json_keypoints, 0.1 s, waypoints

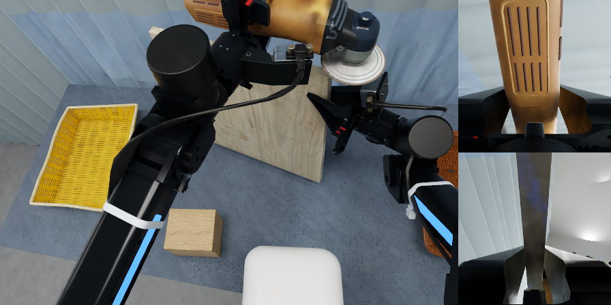R 495 -66 384, 41 87 26, -91 42 3, 17. L 514 2 564, 86 -50 -1, -3 -8 100, 49. Camera 139 -18 881, 43 18 -88, 6 -98 -17
{"right": {"points": [445.8, -170.5, 352.1, 511.6, -73.3, 383.2, 478.0, -57.9, 384.2]}, "left": {"points": [410.1, 62.3, 565.9, 512.8, -0.7, 598.6, 514.8, 4.6, 530.0]}}

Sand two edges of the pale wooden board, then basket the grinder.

{"right": {"points": [438.2, -184.1, 322.4, 495.7, -85.3, 360.1, 477.5, -77.0, 360.8]}, "left": {"points": [415.7, 69.9, 532.6, 519.1, 8.8, 544.8, 519.9, 10.6, 518.8]}}
